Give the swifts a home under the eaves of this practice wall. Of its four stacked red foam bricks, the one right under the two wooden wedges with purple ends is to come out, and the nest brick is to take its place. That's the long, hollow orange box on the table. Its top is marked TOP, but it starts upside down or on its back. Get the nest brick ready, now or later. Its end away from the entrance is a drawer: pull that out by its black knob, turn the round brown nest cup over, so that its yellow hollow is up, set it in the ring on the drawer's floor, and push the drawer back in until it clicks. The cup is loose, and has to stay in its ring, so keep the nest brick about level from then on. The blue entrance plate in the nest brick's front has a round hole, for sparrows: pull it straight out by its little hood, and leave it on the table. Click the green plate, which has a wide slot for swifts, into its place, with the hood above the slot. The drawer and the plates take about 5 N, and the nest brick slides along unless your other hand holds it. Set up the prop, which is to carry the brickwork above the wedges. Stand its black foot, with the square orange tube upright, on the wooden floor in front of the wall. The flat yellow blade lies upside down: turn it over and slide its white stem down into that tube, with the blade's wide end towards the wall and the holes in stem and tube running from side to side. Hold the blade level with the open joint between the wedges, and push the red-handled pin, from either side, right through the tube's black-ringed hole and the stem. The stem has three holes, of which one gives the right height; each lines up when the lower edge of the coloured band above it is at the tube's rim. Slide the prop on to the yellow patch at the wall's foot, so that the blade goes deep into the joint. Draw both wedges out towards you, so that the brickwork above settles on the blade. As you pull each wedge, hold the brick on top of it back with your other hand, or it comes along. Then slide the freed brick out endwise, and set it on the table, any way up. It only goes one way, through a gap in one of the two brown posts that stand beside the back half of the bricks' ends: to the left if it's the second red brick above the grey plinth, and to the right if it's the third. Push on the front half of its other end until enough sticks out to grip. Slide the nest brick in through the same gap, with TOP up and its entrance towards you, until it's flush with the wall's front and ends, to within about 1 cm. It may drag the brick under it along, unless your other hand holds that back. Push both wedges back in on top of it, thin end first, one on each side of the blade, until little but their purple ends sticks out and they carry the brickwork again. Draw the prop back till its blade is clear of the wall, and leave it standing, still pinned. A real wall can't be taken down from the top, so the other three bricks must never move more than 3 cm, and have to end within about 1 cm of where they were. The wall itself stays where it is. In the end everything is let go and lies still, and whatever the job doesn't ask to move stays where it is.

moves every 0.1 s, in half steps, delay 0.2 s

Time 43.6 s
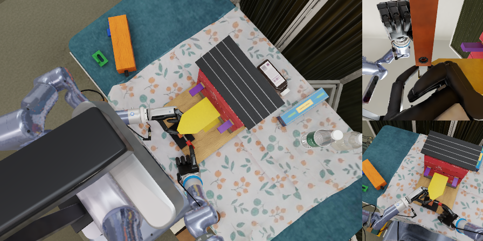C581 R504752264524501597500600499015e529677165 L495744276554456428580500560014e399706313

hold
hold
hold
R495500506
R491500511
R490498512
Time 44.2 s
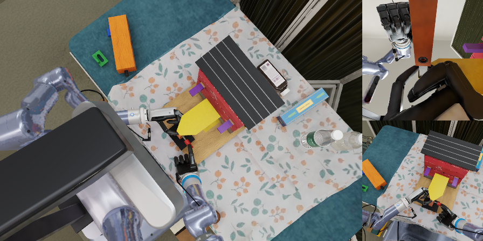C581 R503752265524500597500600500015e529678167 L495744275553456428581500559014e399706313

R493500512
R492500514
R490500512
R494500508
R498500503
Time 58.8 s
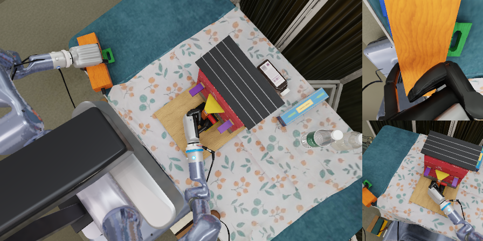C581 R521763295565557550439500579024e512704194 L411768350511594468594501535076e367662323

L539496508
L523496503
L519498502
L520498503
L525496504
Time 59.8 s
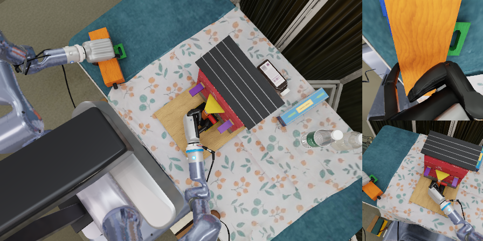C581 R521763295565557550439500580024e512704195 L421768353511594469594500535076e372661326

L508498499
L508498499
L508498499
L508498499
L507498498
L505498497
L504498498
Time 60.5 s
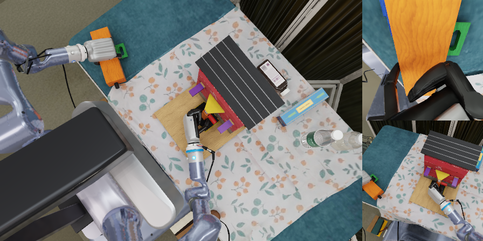C581 R521763295565557550439500580024e512704194 L422768354511594469594500535076e372662326

L504498498
L502498497
L502498497
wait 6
R500500500500502500525
R500500500500502500525
R499500502499500502515
R497500500499500502506
hold
hold
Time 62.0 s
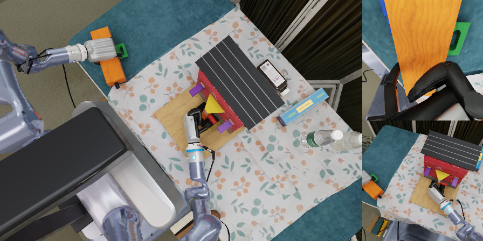C581 R521763295565558549440500580037e513704194 L422768354512594469594500535076e372662326

hold
R475502483
R455500467
R458500466500502516540
R474500472503504525540
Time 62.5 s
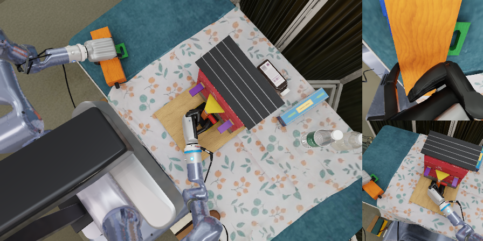C581 R516763292566557549440500580037e513704192 L422768354512594469594500535076e372662326

R489496478503506531540
R492494481504508534524
R498492483504508537512
R497492485504508537500
R498490486504508534500
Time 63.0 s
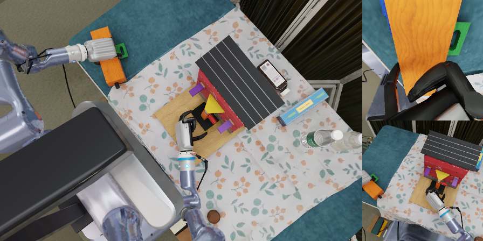C581 R512762287549573548447481583093e514704185 L422768354512594469594500535076e372661326

R497490485504508537500
R500490484504508537500 L512498502496500499490
R500490484504508537500 L522496505493500497490
R500490484504508537500 L537496509495502496490
R500490484504508537500 L544498512
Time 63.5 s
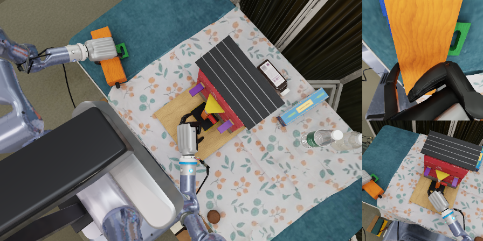C581 R511760283526584548462463585093e516703181 L424767355513593466593500536076e374661327

R500490484504508537500 L552498518
R500490484505508535500 L556496519
R500488484505508535500 L553496520
R498488483504508537500 L542500524
R498490483504508537500 L507474516
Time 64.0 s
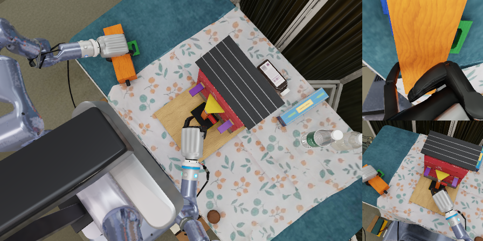C581 R510758279499586551483450585093e517702176 L437767357514592464594499534076e379660329

R500490484504508537500 L478446505
R500488484504508537500e509488489 L475436496500498500490
R500486484504508537500 L488442486494496498490
R500488487504506534500 L513450474488496493490
R500488487503506531500 L527456470485494490490
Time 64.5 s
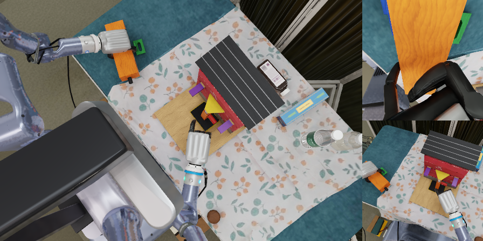C581 R509755275474579555507445583093e518700172 L438756355516591461594498535076e379653329

R502492491502504520500 L523470478489496491490
R502492491502504520500 L526476480488496490490
R502488491503504525500 L535476472483494489490
R502490491503506522500 L539474470483494489490
R502488491503506522500 L538478469482494488490
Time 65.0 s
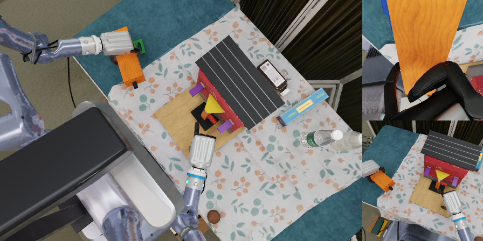C581 R509752273457569559525446581093e519698169 L449747344528580447592494540076e380647329

R502488491503506528500 L539480467479494488490
R505490491503504522500 L537484470482494491490
R503490490504504524500 L538486469482494491490
R503486490505506529500 L540488463476492488490
R503490493503504522500 L532490469482494491490
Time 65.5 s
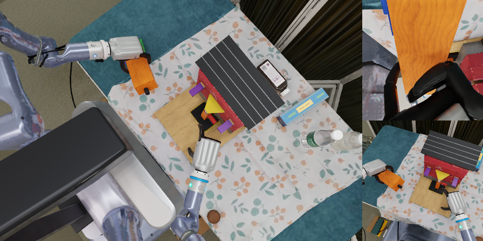C581 R509749271445555563541451577093e520696166 L460742334540564434589492546076e382648329

R503488493503504522500 L532490469481494492490
R503486490503506528500 L540488463475494490490
R503488493501504521500 L531492471481496492490
R503488493503504522500 L531494471481494492490
R503484490505506529500 L537490463475492490490
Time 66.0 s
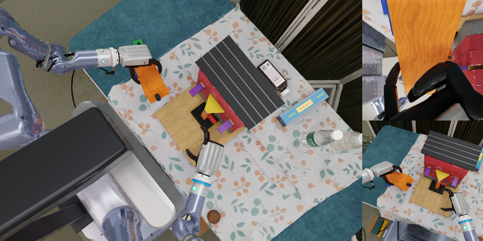C581 R510746269438542567553459575093e521694164 L469739325547547425586493550076e384652330

R505490491502504520500 L529490470482496493490
R503490493503504522500 L528490471481496495490
R503484493503506531500 L537488463473492492490
R503490493502504520500 L527494470481496492490
R505488491504504521500 L525492472479496494490
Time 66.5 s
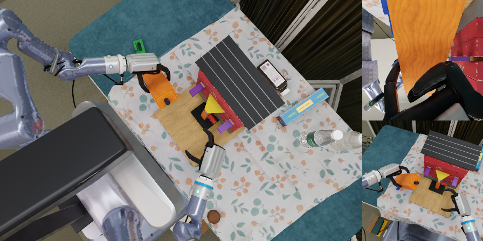C581 R511742267433522571565472570093e521691161 L479736314554524419583499555076e387657331

R505484491505506532500 L536488465473494492490
R503490493502504520500 L527490470481496495490
R503490493502504520500 L525490472481496495490
R505484491503506531500 L534486463472492493490
R505490494502504520500 L527490470479496494490
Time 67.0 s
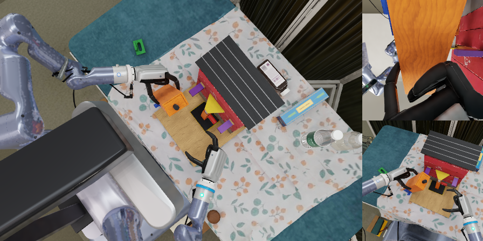C581 R511739265433506574572483567093e522689159 L486733306558506419581504558076e390664332

R507490495504504521500 L525490472479496494490
R508486493505506532500 L534488463474494494490
R505490494502504520500 L527490470481496495490
R505490494502504520500 L527488470481496495490
R508484493503506531500 L534484463472492493490
